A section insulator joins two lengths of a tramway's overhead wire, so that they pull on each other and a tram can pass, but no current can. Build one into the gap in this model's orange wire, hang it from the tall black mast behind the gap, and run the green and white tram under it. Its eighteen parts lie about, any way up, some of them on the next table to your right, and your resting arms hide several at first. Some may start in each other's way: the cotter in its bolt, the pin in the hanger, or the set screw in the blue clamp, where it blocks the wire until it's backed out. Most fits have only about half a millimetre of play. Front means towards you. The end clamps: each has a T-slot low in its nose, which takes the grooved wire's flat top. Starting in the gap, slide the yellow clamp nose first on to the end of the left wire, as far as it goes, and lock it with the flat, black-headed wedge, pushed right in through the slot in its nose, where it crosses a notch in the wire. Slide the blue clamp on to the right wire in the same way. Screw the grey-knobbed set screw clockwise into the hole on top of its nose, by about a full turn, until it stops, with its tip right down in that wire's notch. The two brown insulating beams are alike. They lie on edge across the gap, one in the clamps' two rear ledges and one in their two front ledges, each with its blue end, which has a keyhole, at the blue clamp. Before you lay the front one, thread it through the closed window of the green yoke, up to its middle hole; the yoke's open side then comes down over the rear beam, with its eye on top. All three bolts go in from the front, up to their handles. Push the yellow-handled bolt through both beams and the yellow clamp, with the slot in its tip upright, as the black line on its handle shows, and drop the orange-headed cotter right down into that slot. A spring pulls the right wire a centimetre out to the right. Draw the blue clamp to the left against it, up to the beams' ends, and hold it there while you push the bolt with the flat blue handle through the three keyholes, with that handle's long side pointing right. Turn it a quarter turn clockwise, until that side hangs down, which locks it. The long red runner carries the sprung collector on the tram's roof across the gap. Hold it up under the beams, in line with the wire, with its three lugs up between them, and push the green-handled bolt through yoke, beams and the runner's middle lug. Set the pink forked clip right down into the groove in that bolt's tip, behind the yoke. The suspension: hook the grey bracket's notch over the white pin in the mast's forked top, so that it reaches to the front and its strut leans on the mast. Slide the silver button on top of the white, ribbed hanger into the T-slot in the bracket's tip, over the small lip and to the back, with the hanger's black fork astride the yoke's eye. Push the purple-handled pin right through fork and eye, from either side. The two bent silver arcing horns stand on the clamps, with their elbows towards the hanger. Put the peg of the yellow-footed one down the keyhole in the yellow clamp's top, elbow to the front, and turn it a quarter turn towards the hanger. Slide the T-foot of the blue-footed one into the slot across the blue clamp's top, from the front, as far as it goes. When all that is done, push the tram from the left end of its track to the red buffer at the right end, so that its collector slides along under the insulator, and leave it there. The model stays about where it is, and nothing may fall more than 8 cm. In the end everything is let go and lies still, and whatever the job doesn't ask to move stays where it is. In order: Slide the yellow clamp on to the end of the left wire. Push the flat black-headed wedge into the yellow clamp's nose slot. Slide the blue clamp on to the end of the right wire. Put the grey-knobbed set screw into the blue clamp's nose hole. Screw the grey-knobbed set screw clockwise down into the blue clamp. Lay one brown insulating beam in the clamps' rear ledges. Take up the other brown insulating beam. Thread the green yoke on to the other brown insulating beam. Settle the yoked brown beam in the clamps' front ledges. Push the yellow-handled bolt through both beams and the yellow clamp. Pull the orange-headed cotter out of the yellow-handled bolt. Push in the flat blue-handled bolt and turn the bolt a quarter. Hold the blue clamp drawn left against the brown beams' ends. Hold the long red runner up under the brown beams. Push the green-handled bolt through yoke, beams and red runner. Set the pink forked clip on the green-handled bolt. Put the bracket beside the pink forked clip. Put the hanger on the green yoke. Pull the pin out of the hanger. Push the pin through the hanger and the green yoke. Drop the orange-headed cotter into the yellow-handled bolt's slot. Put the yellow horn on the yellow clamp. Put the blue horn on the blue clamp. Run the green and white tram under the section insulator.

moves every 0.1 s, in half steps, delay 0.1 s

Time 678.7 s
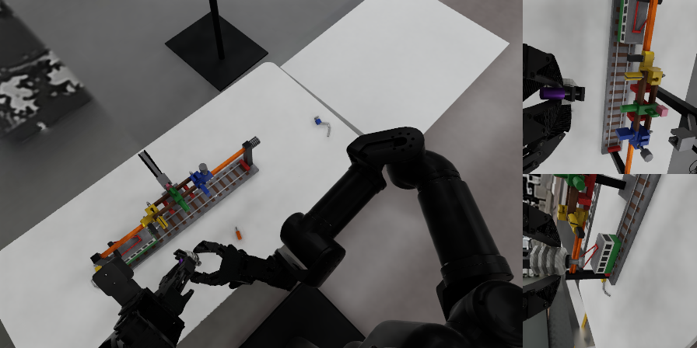C567 R449711277418555519478500402036e567651317 L447699273498582557577465553013e421645157

L503498495
L502498496
hold
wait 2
L502498496
L504496493
